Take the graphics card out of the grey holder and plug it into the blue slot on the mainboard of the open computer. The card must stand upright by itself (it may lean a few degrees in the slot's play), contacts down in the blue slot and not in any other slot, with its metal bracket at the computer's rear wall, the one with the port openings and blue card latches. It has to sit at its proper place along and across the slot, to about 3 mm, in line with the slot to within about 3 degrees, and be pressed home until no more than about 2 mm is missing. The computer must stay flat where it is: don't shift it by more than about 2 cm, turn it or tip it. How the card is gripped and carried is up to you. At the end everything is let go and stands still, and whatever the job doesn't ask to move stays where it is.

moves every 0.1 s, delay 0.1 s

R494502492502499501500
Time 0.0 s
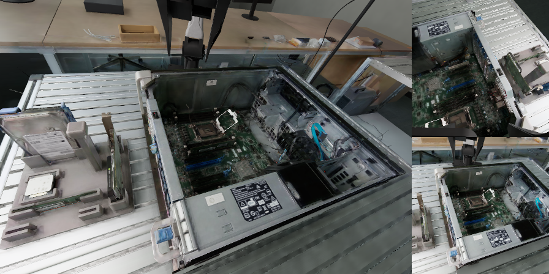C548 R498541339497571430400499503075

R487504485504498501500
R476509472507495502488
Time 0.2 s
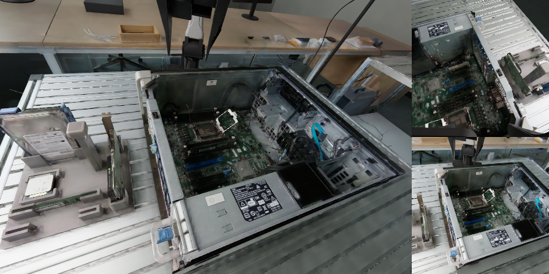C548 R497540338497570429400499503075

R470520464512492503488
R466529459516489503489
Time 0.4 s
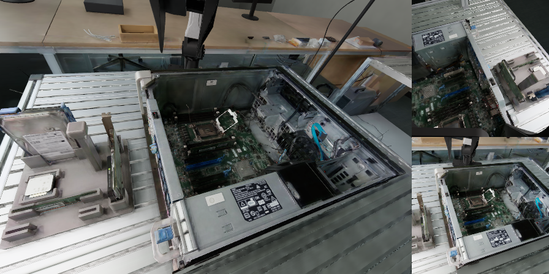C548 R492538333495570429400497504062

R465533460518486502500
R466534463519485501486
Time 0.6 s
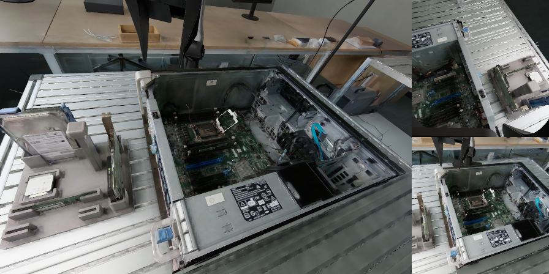C548 R483541321496574433400494500049

R466535466519484500500
R472538472519484499486
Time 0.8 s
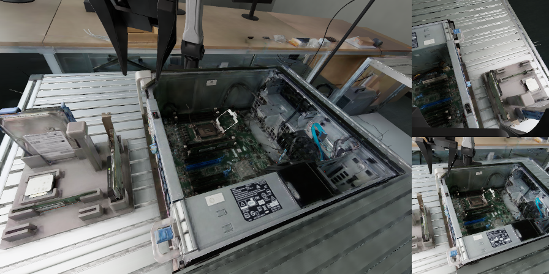C548 R478543315497577436400493496045

R476542477519484498500
R482547485519485497494
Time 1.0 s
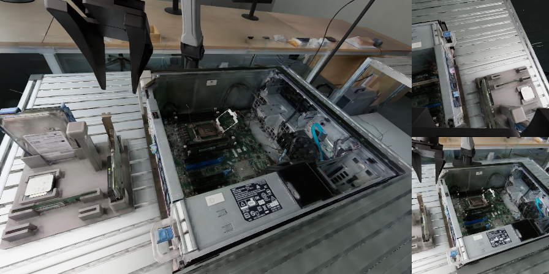C548 R470546305500580440401492488031

R486550489519486496506
R492555496519486495500
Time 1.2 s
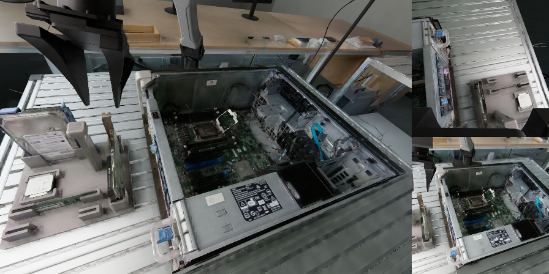C548 R467549301503582442402491484038

R496558500519487495500
R502557507518488495500
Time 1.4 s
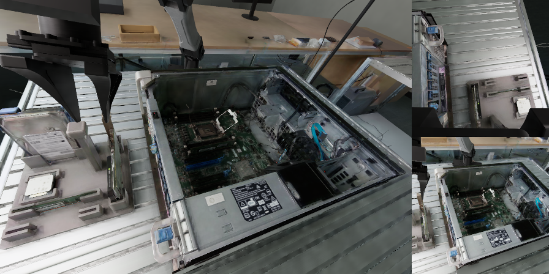C548 R464556297506585447403492477036

R505552511516490495500
R506540514513492495500
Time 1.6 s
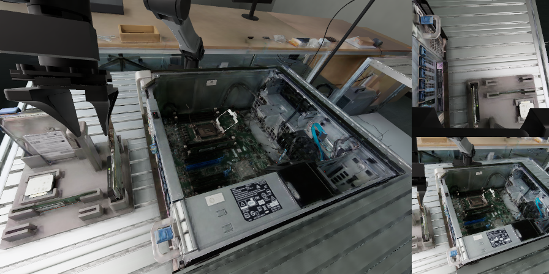C548 R463560296508587451404494473036

R505529512510495496500
R505526511510496496500
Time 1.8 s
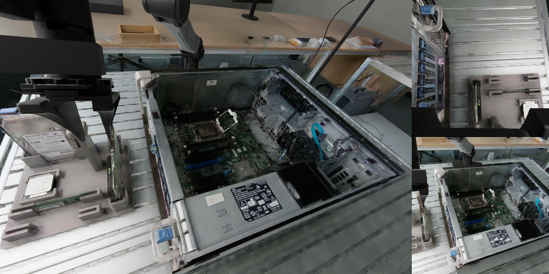C548 R464562297510587453405494469036

R505526511510498495500
R505526511510498495500
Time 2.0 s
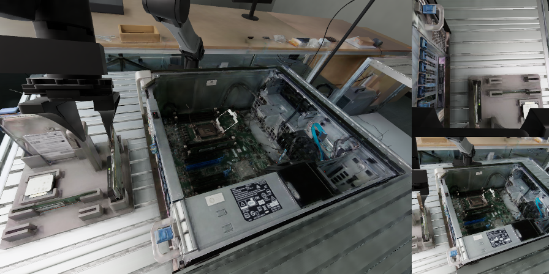C548 R464562297510588453405495469036

R504526511509498495500
R503523509508499496500
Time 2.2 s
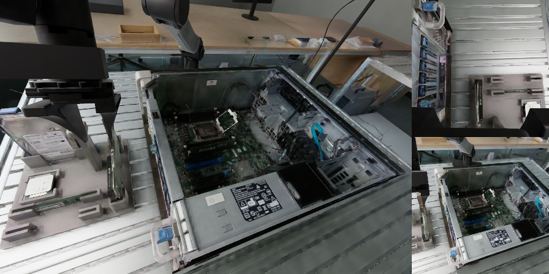C548 R465565298512589456405497468036

R502516507506499497500
R501511505504500498500
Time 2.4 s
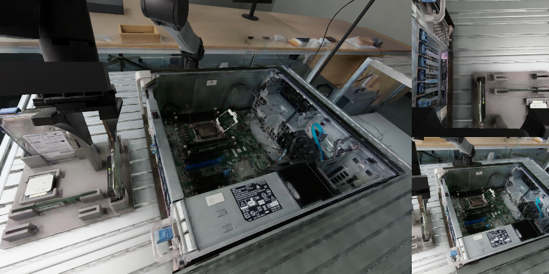C548 R465567299514590459405500467036

R501505503
hold
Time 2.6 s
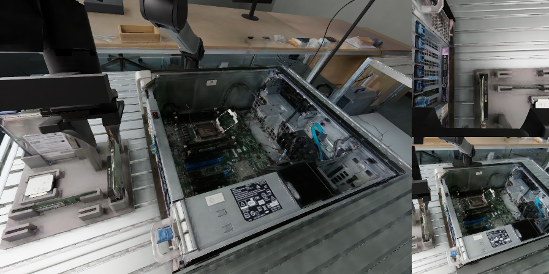C548 R465569300515591461406502467036

R500498499
R500497499
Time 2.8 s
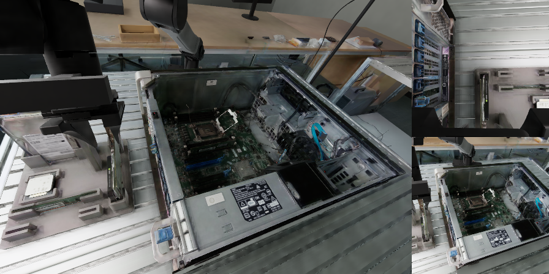C548 R465570300515591462406502467036

R500497499
R499496499
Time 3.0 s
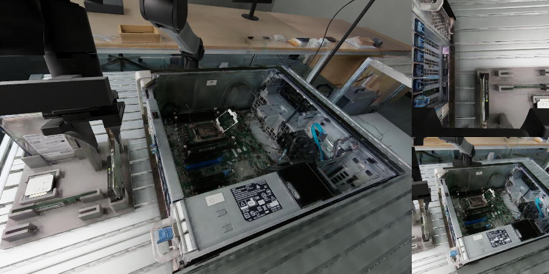C548 R465570300515591462406502467036

R499495498
R499492496497500502500
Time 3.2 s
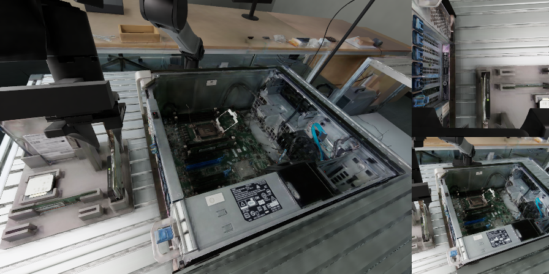C548 R465571301516592463406503467036

R499492496497500502500
R499492496497500502500
R499499492497500502500
R500506489497499502500
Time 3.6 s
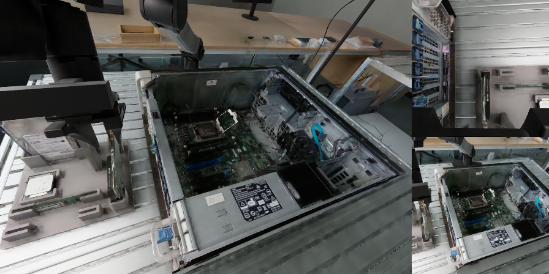C548 R465571300516591463406503467036

R500518483498498503500
R501530480499498503500
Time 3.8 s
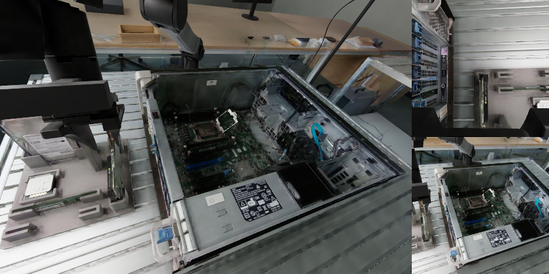C548 R465571298515590460406501467036

R503542480502498504500
R504554481505498504500
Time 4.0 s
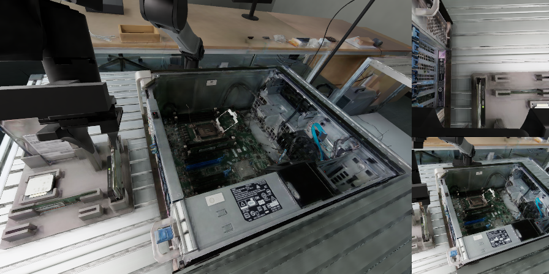C548 R465571296514590458406500467036

R504559488508499504500
R501555493509499504500
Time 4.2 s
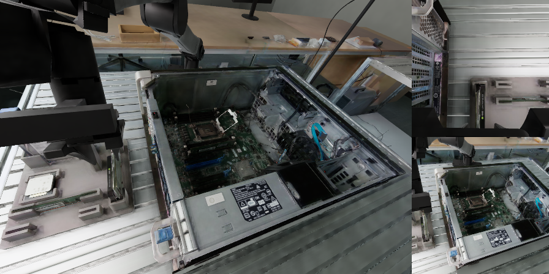C548 R466580294514591461406500465036

R498541496507500504500
R497532497506500504500
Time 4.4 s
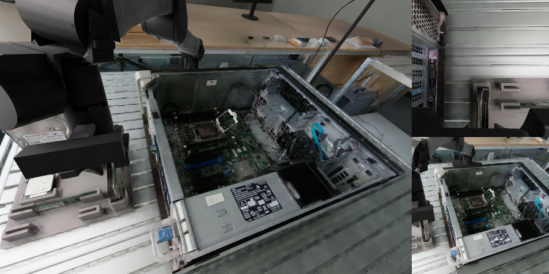C548 R466585293514592464406500465036

R498524498504500504500
R500519499504500503500
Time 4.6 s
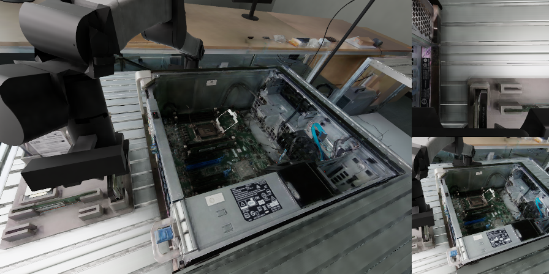C548 R465588293512593465406499466036

R501517501504500502500
R502517501504500502500
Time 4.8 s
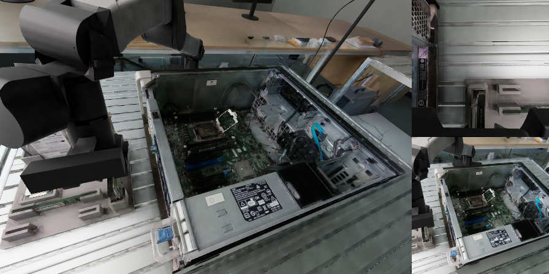C548 R465588292512593465406499466036

R502517501504500502500
R502517501504500502500
R502517501504499502500
R502517501504499501500
